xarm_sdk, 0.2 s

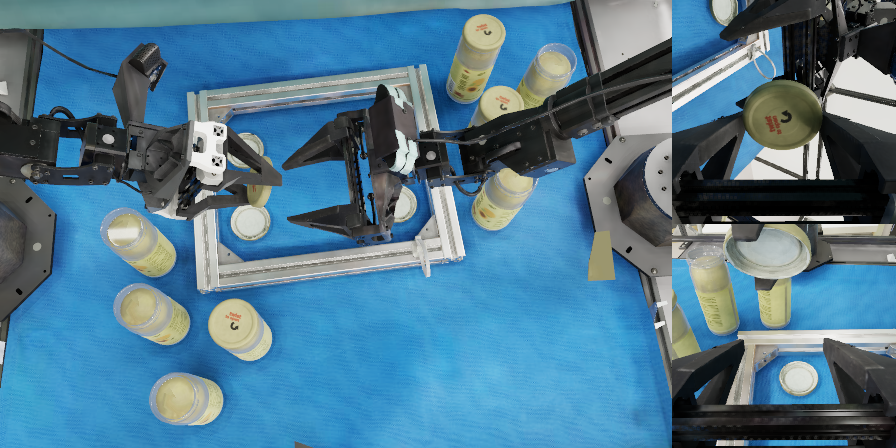R 5 25 154, -4 97 -23, 100 5 1, 62. L -11 64 211, -2 -86 -51, -2 -50 86, 52. Camera -255 -12 784, 32 -1 -95, -6 -100 -1
right.set_servo_cartesian([5.2, 24.5, 153.7, 177.0, -76.8, 95.7])
right.set_gripper_position(830)
left.set_servo_cartesian([-11.4, 63.7, 211.4, 120.3, -0.6, -1.7])
left.set_gripper_position(706)

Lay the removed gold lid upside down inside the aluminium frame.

right.set_servo_cartesian([-0.6, 3.0, 162.2, 176.8, -77.0, 96.0])
right.set_gripper_position(850)
left.set_servo_cartesian([-7.2, 54.5, 208.9, 115.9, -0.3, -1.0])
left.set_gripper_position(548)
